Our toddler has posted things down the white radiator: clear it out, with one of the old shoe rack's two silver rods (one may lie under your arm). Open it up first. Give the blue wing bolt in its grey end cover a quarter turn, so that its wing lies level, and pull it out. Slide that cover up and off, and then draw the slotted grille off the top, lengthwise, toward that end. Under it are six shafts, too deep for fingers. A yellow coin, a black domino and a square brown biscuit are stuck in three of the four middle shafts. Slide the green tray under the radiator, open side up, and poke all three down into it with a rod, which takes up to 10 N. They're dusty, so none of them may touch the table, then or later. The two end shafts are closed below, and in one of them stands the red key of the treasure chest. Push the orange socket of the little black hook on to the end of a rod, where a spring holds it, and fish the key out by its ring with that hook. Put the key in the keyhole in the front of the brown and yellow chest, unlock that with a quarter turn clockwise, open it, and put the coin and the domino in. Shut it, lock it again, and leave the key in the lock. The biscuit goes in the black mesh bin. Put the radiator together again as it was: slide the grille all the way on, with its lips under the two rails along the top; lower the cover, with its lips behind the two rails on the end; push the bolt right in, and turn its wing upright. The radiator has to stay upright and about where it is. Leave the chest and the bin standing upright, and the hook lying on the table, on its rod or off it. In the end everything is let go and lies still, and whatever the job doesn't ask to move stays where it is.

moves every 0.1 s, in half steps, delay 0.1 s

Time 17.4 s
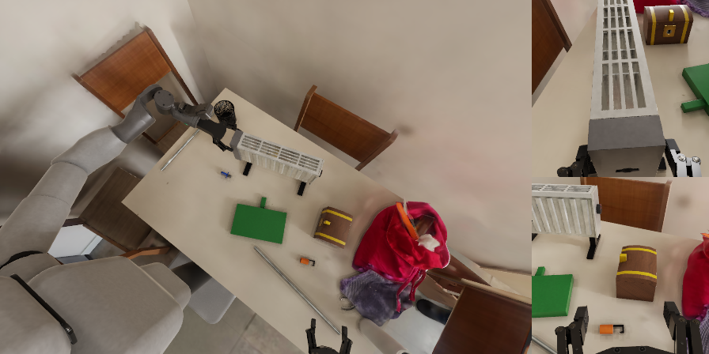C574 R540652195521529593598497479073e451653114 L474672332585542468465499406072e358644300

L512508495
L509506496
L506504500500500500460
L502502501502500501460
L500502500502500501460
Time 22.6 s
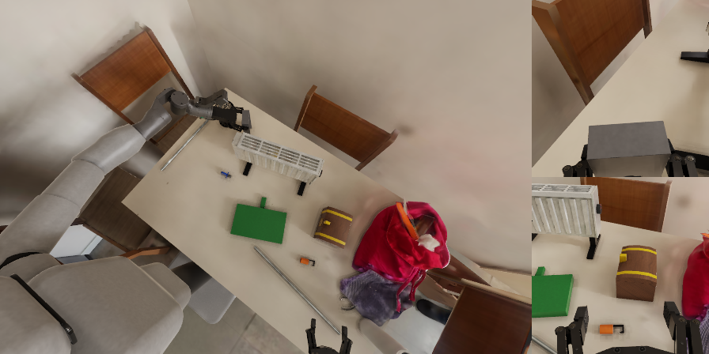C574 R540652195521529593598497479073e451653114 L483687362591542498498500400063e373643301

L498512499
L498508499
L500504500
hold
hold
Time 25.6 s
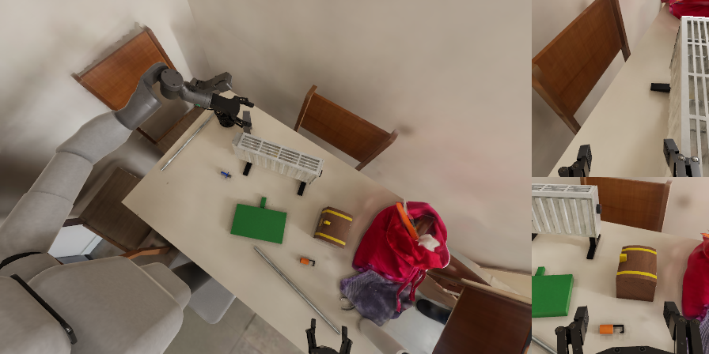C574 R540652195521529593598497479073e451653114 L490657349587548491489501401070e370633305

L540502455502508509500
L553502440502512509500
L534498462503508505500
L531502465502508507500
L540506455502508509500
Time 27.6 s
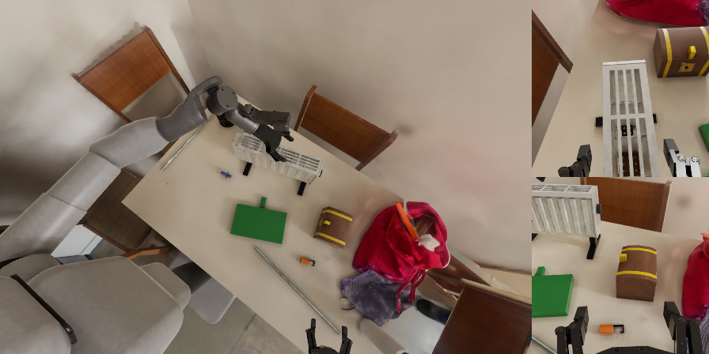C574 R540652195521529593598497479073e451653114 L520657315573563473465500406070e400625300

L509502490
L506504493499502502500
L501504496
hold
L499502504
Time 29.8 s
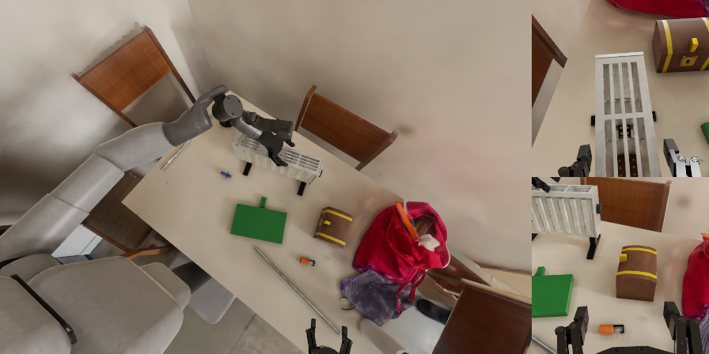C574 R540652195521529593598497479073e451653114 L522663314572564473465501406070e402627299

L498516501
L498516501
L500510500
L499504502499500502460
L500502500499500502460
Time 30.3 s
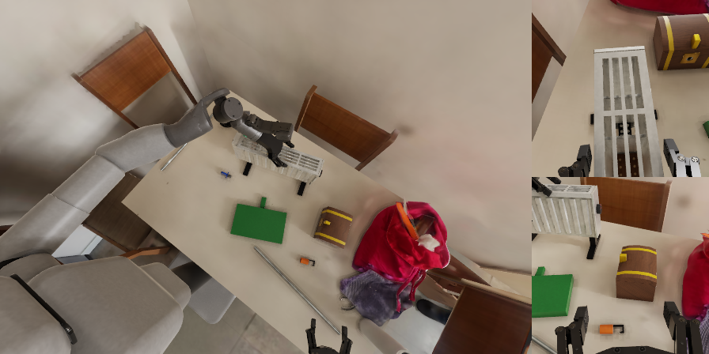C574 R540652195521529593598497479073e451653114 L522666314572564473465501406066e402628299

L500498500500500500460
L500500500500500500460
L500500500500500500460
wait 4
L491500504
L481500507
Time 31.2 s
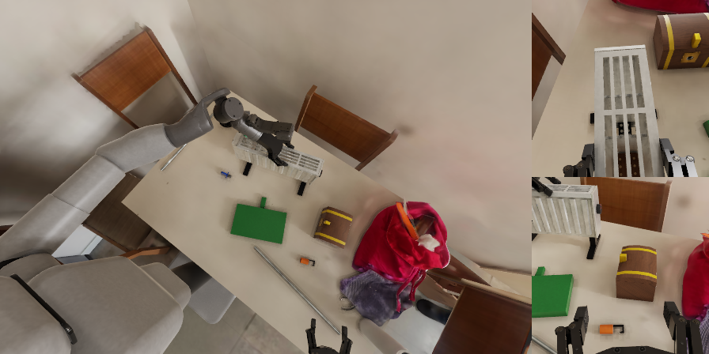C574 R540652195521529593598497479073e451653114 L522666314571565473465500406062e401628299

L468500511
L458498515
L453498518
L451500517
L451500517
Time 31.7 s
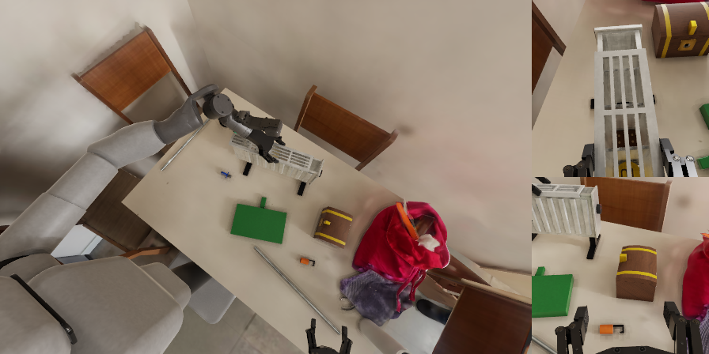C574 R540652195521529593598497479073e451653114 L513666317571565473465501406062e393630302

L451500517
L451498519
L451500519
L451500519
L451500519
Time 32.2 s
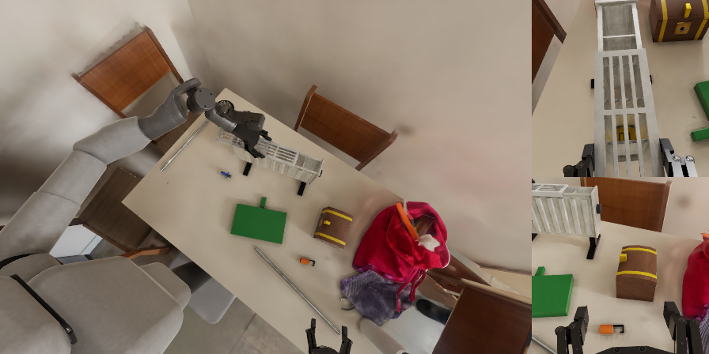C574 R540652195521529593598497479073e451653114 L501666322571565473465500406062e383631305

L453500518
L461500514
L468500511
L481500507
L486500506
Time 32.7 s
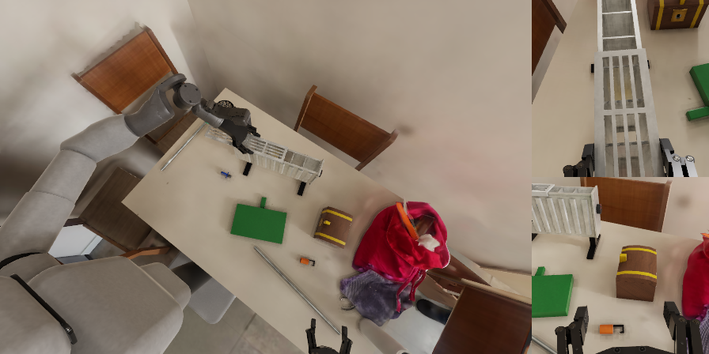C574 R540652195521529593598497479073e451653114 L492666326571565473465500406062e374631306

L484500506
L482500505
L484500506
L486500504
L486500506
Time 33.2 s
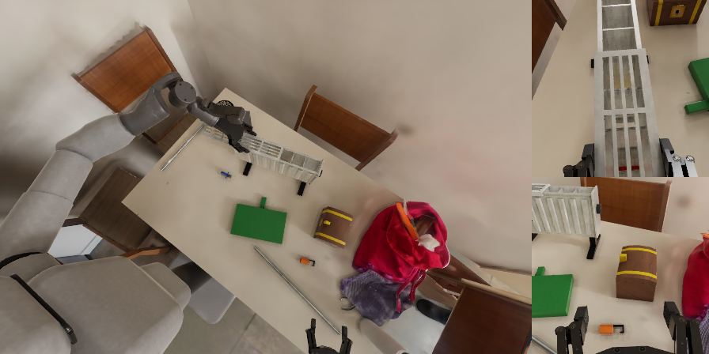C574 R540652195521529593598497479073e451653114 L488666327571565473465500406062e372631306

L486500504
L491500504
L496500501
hold
hold
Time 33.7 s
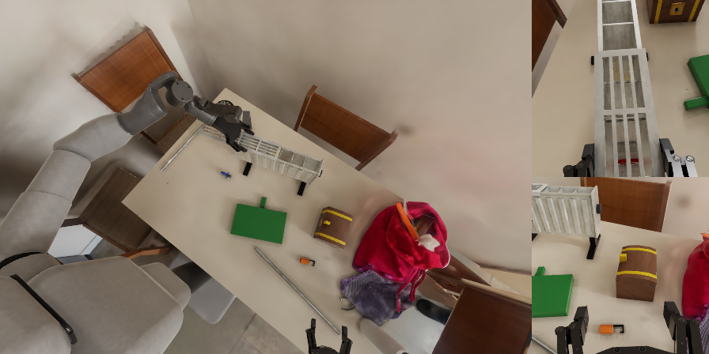C574 R540652195521529593598497479073e451653114 L486666328571565473465500406062e369631306

L479500508
L458500515
L446500520
L448500520
L448500520
L448500520
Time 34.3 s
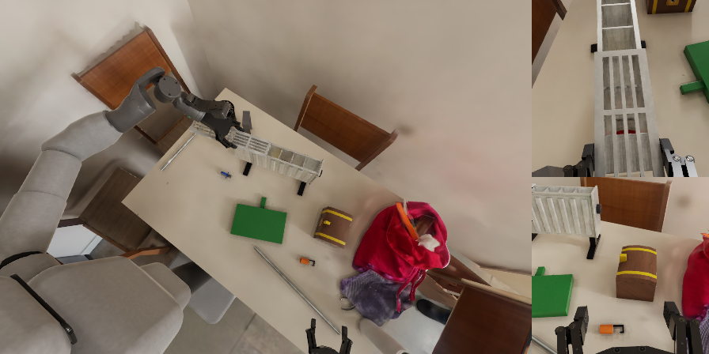C574 R540652195521529593598497479073e451653114 L476666331571565473465500407062e362630306

L448500520
L448500520
L448500520e461480497
L448500520e461478497
L446500522
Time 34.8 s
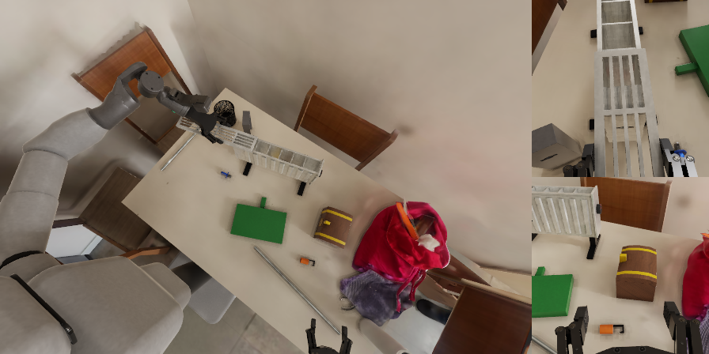C574 R540652195521529593598497479073e451653114 L463666336572564473465500406062e353628305

L448500520
L448498520
L448500520
L448500520
L451500519
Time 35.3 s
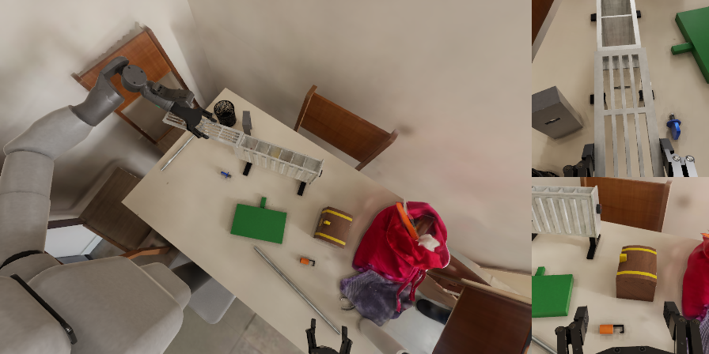C574 R540652195521529593598497479073e451653114 L450666341571565473464500407062e346625303

L447514524500492500490e463484489
L444528528500484500490e455486483
L461524518499488502490
L469530514500486500490
L467542520500478500490
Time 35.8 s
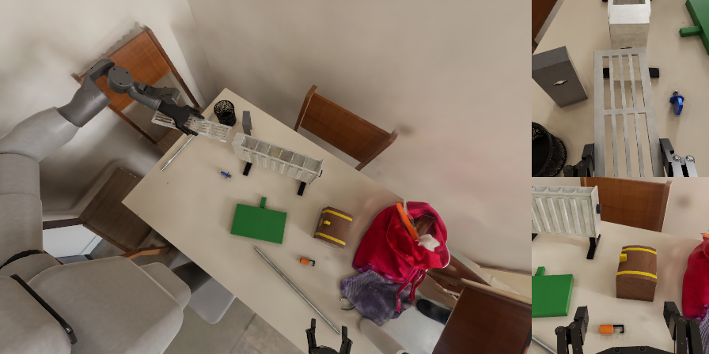C574 R540652195521529593598497479073e451653114 L439671347573565479473500404062e337623300

L451554525499474502490
L471534513498484499490
L477540508500482500490
L478552510500472500490
L474552505499476502490
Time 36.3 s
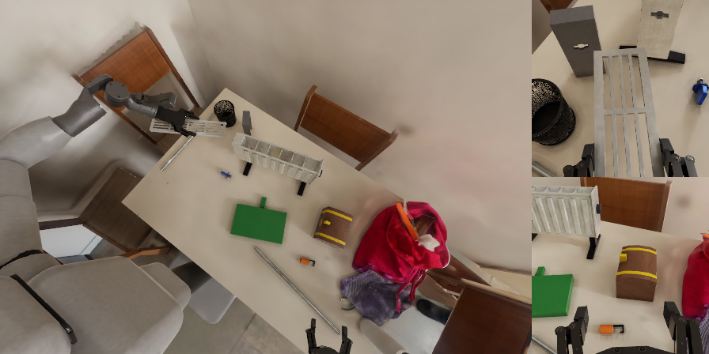C574 R540652195521529593598497479073e451653114 L432681352576564495493501400062e330624295

L495556490498476501490
L513562483498470499490
L512556474498478501490
L522548469498482501490
L536544469499480502490
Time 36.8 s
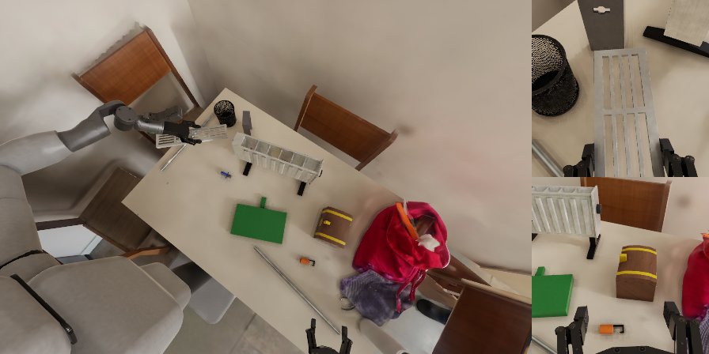C574 R540652195521529593598497479073e451653114 L432695351575564513516501401062e326626292

L546550455498480501490
L533532466498488499490
L530534467498488499490
L532534474500484500490
L538536461498488499490
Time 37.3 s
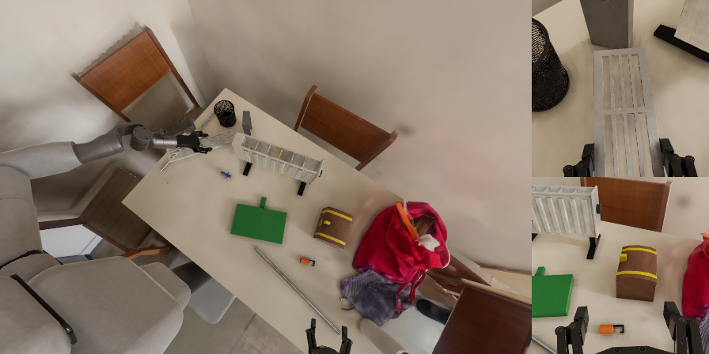C574 R540652195521529593598497479073e451653114 L440704345572565526533501406062e328630292

L529530471498490499490
L521520479498492499490
L515518485
L511518491
L506520493500498500490
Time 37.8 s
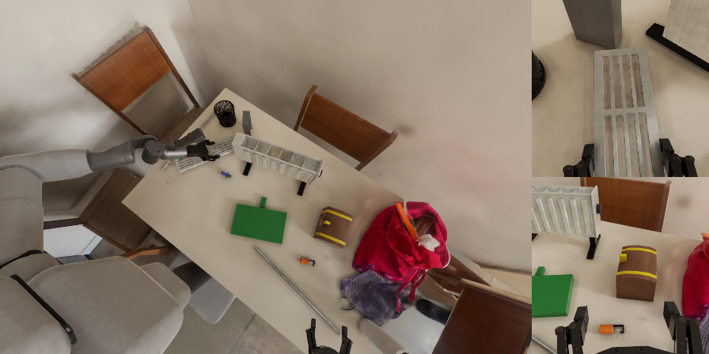C574 R540652195521529593598497479073e451653114 L446710339570565530539500408062e331635292

L505516497
L503512497500498500490
L502510501
L500512500
L501516498
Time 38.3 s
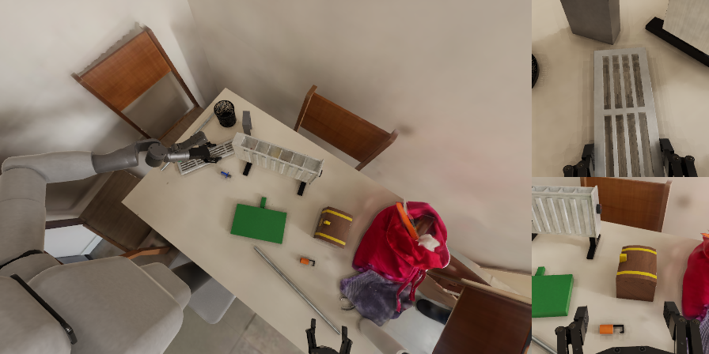C574 R540652195521529593598497479073e451653114 L447714339569565532541501409062e332637292

L501514498
L501506498
L500502500
hold
hold
L500502500500500500514
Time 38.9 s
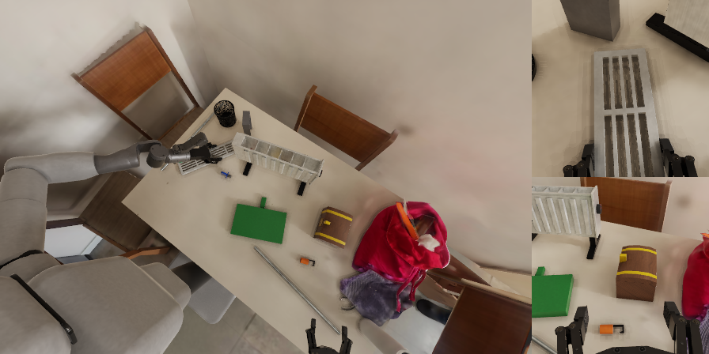C574 R540652195521529593598497479073e451653114 L447715339570565532541501409062e333638292

L500502500500500500509
L501502498499500502508
hold
hold
hold
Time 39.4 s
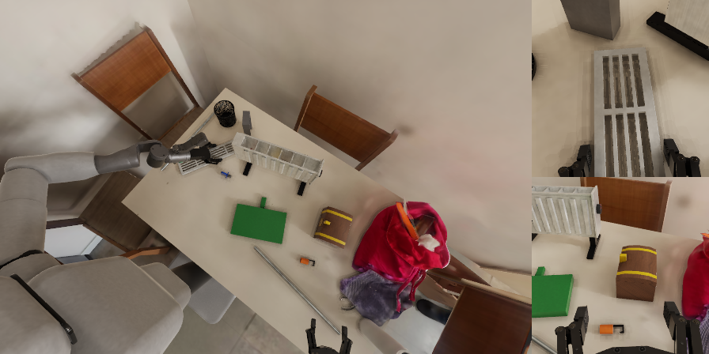C574 R540652195521529593598497479073e451653114 L447716339569565532541501409070e333638292

hold
hold
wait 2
L498476501
L494450505498498501500
L475452530493486508493
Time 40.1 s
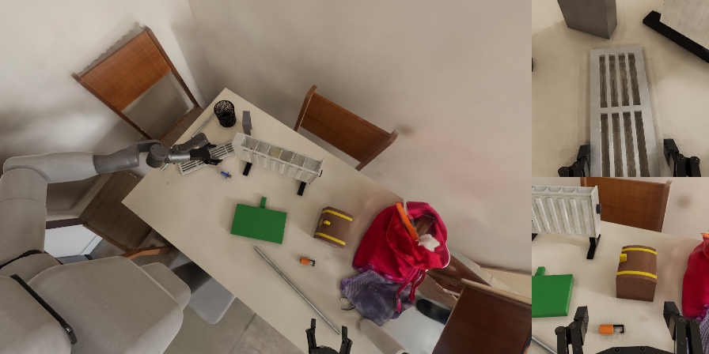C574 R540652195521529593598497479073e451653114 L446714338568566530541500409070e332637292

L455470547487476517493
L467486534492484512500
L467484541492484512491
L451490546486478519492
L469484541495484511494
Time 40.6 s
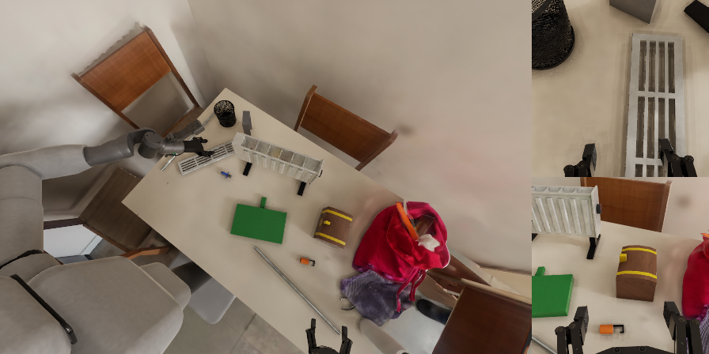C574 R540652195521529593598497479073e451653114 L437710345553578532555496416059e332634293

L471486537492484512491
L453492541484476518492
L469484541492482512495
L475486536493486510493
L468492532490484514493
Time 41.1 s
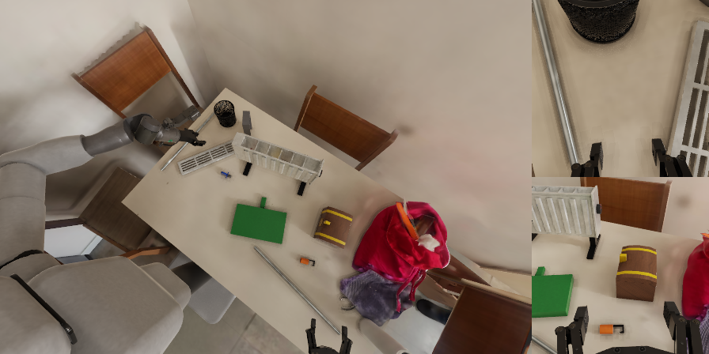C574 R540652195521529593598497479073e451653114 L427708353537588531567497426047e335633296

L466488540492482512495
L483490524496490505500
L486492521496492505500
L482494520494490507500
L485492523496490505500
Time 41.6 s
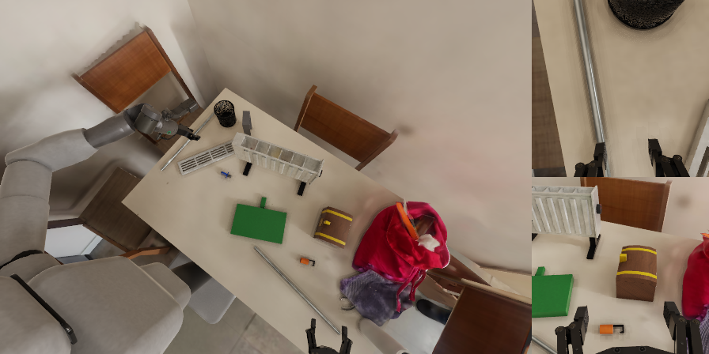C574 R540652195521529593598497479073e451653114 L421707358526593527575499434041e339633298

L486492519497492503500
L489494516497494503500e509480511
L489494516499494504500e509478511
L485494516498494506500
L485494516498492506500
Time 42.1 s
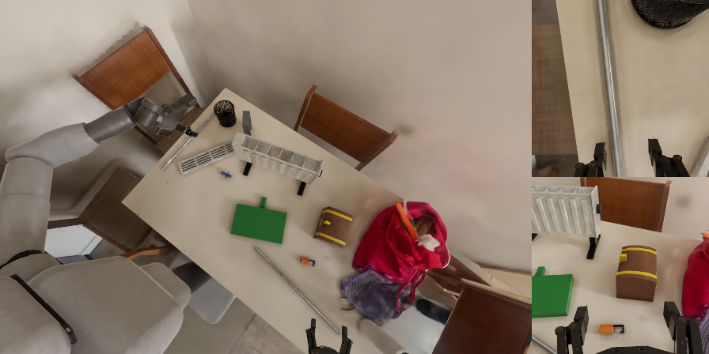C574 R540652195521529593598497479073e451653114 L418706361521595525578500438041e342631300

L492496512499494504500
L498498508
L499498504e499486504
Le497486503
L496496507
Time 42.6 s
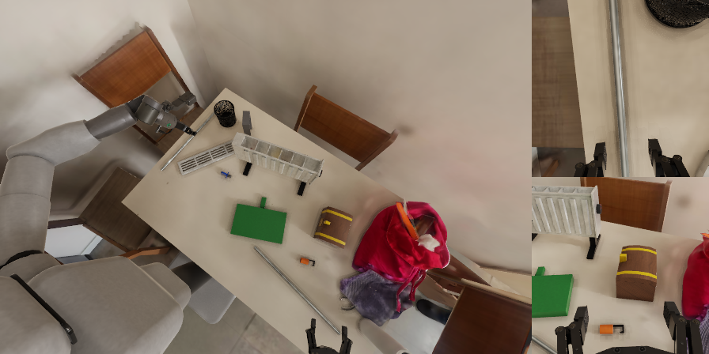C574 R540652195521529593598497479073e451653114 L417706362518595524580501440041e343630301

L498498506
L498498506
L496498505
L497498503
L499498504
L499498504
L499498504
L499498504
L499498504
L499498504
L499512504501500498491
L497526503501500498491
L493538496500500500486
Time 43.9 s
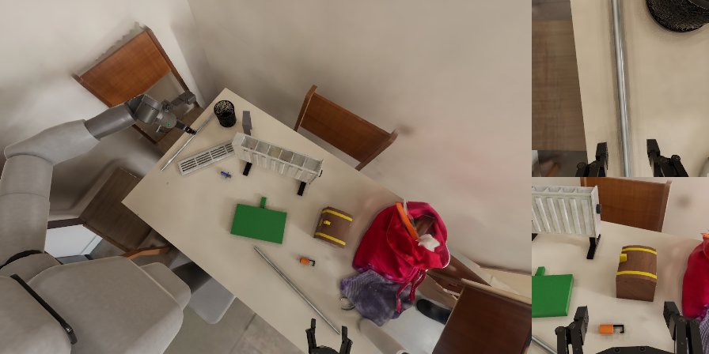C574 R540652195521529593598497479073e451653114 L417707363519595525580500440036e343629301

L493538494500500500491
L497524495498500499494
L497520497498500501492e503492503
L499520498499500502493e505490506
L498518499
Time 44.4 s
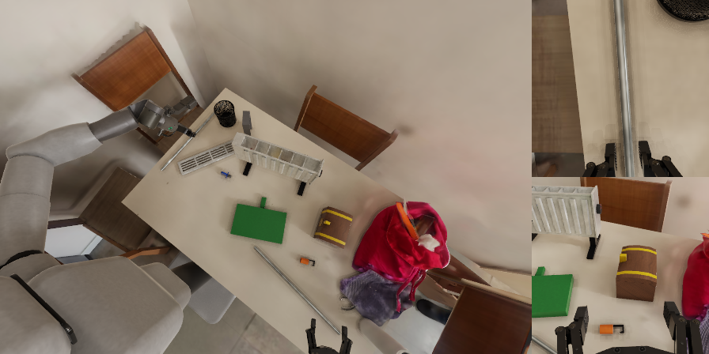C574 R540652195521529593598497479073e451653114 L416713363519595525580500440021e343630301

L501512498
L500510500
L501514498
L499518498
L499518498
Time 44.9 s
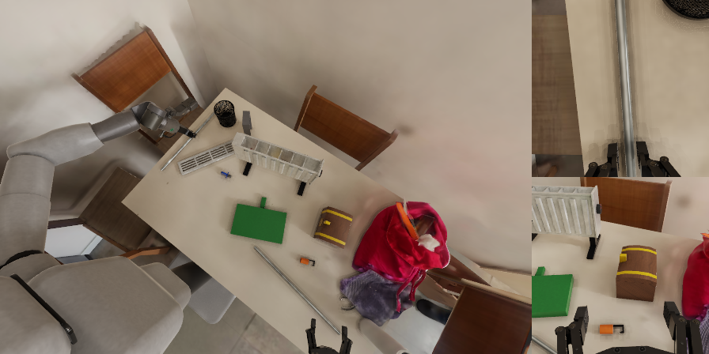C574 R540652195521529593598497479073e451653114 L416716363518595525580501440018e344630301

L499512498500500500482
L499508498500500500482e501492502
L499506498498500499492e501492502
L497506495498500501493
L497506495499500502493
